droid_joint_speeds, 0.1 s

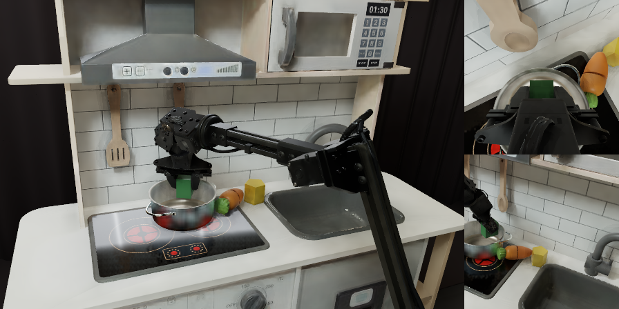R joints 24 26 -24 -27 70 59, 438 126 68, 44 -26 -86, -50 -87 1, 26. Camera -188 336 384, 84 -40 -37, -42 -91 4

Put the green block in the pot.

[0.00, 0.01, 0.13, -0.03, -0.15, 0.09, 0.76]
